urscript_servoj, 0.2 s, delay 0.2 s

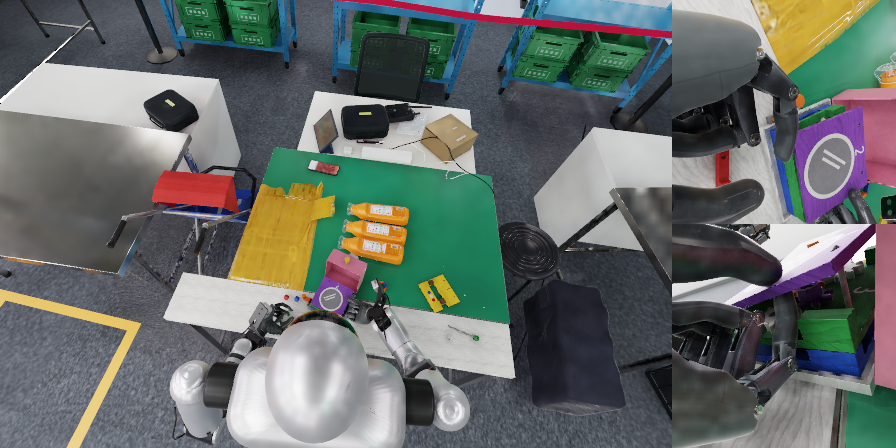R joints -21 -6 38 -69 -74 -26 35, 394 -61 54, 39 92 -1, 20 -9 -98, 5, tips 24 112 103, 9 122 134, -4 97 79, -24 102 82, -45 98 76. L joints 13 6 -11 -90 2 -15 -17, 294 140 119, 27 -96 -9, -95 -25 -19, 18, tips 4 -108 113, -4 -126 140, -11 -95 78, -31 -98 78, -52 -94 71. Camera -85 -23 1341, 54 2 -84, 8 -100 3
servoj([-0.3613, -0.1036, 0.6685, -1.2100, -1.2982, -0.4614, 0.6136]) # right
rq_move(242) # right
set_thumb([0.024, 0.112, 0.103]) # right
set_index([0.009, 0.122, 0.134]) # right
set_middle([-0.004, 0.097, 0.079]) # right
set_ring([-0.024, 0.102, 0.082]) # right
set_little([-0.045, 0.098, 0.076]) # right
servoj([0.2316, 0.1124, -0.1840, -1.5658, 0.0343, -0.2563, -0.2920]) # left
rq_move(211) # left
set_thumb([0.004, -0.108, 0.113]) # left
set_index([-0.004, -0.126, 0.140]) # left
set_middle([-0.011, -0.095, 0.078]) # left
set_ring([-0.031, -0.098, 0.078]) # left
set_little([-0.052, -0.094, 0.071]) # left

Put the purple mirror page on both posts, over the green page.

servoj([-0.3609, -0.1055, 0.6704, -1.1972, -1.2994, -0.4641, 0.6191]) # right
rq_move(228) # right
set_thumb([0.022, 0.111, 0.106]) # right
rq_move(205) # left
set_thumb([0.005, -0.108, 0.112]) # left
set_index([-0.003, -0.125, 0.139]) # left
